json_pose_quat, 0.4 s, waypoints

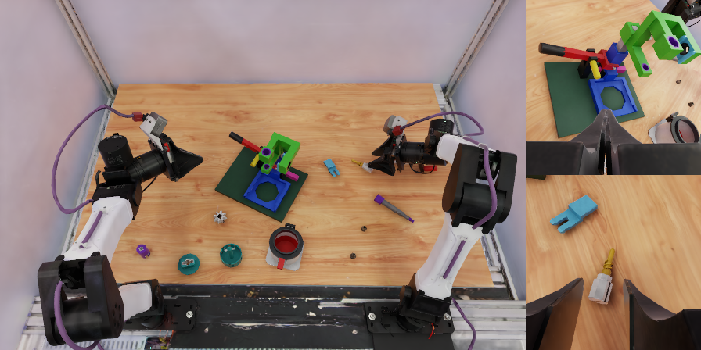R 425 -272 61, 36 83 -42, 93 -38 4, 40. L 324 199 214, 61 -77 -17, -67 -62 41, 0. Camera -172 22 954, 52 2 -86, 1 -100 -2
{"right": {"position": [0.425, -0.272, 0.061], "rotation": [0.285, -0.693, -0.479, -0.457], "gripper": 0.040}, "left": {"position": [0.324, 0.199, 0.214], "rotation": [0.398, 0.744, -0.179, 0.507], "gripper": 0.000}}

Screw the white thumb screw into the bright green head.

{"right": {"position": [0.422, -0.272, 0.077], "rotation": [0.247, -0.745, -0.394, -0.478], "gripper": 0.074}, "left": {"rotation": [0.398, 0.744, -0.179, 0.506]}}
